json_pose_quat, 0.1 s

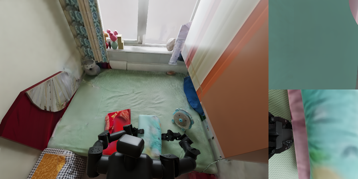R 375 -341 33, 15 68 -72, 98 -22 -1, 0. L 363 -82 6, -1 -45 -89, -100 0 1, 82. Camera -72 -18 1429, 65 3 -76, 7 -100 1
{"right": {"position": [0.375, -0.341, 0.033], "rotation": [0.236, -0.725, -0.579, -0.289], "gripper": 0.000}, "left": {"position": [0.363, -0.082, 0.006], "rotation": [0.167, 0.688, -0.687, 0.162], "gripper": 0.082}}

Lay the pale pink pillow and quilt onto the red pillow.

{"right": {"position": [0.379, -0.307, 0.053], "rotation": [0.258, -0.703, -0.585, -0.311]}, "left": {"position": [0.359, -0.111, 0.035], "rotation": [0.189, 0.671, -0.694, 0.179]}}
